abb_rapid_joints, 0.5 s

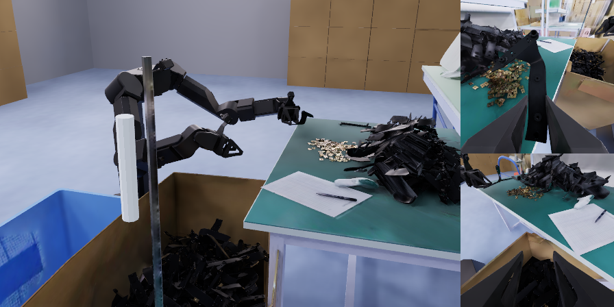R joints -42 42 4 -69 -67 50 65, 556 -352 104, 63 63 -45, 70 -71 -1, 49. L joints 57 -16 -5 44 37 -64 -43, 656 150 80, 50 -81 -30, -85 -52 -1, 30. Camera 1036 -1728 622, -32 88 -34, 94 34 0
T_ROB_R: MoveAbsJ [-42.4,42.0,4.5,-68.5,-67.1,50.0,64.6], vmax, fine, tool0;
T_ROB_R: g_MoveTo 48.9;
T_ROB_L: MoveAbsJ [57.0,-15.7,-5.3,44.5,36.6,-64.4,-43.4], vmax, fine, tool0;
T_ROB_L: g_MoveTo 29.7;

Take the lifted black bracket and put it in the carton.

T_ROB_R: MoveAbsJ [-52.1,27.0,11.0,-65.7,-61.9,48.7,62.4], vmax, fine, tool0;
T_ROB_R: g_MoveTo 49.7;
T_ROB_L: MoveAbsJ [57.1,-15.5,-5.3,44.9,36.2,-64.6,-42.7], vmax, fine, tool0;
T_ROB_L: g_MoveTo 0.0;
